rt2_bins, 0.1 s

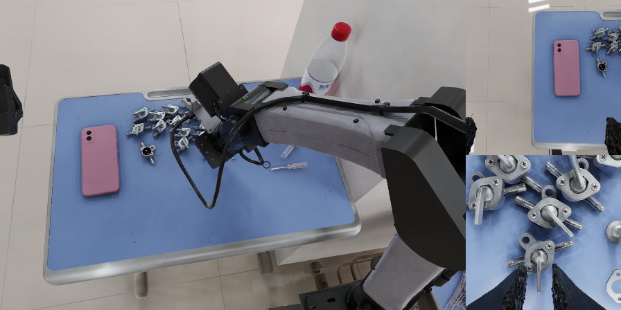R 339 -16 31, 28 16 -95, 50 -87 0, 21. L 278 279 309, 48 2 -88, 0 -100 -2, 94. Camera 32 56 634, 43 -16 -89, -18 -98 9

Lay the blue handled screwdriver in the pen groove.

0 128 128 128 128 128 128 194 128 128 128 128 128 128 0
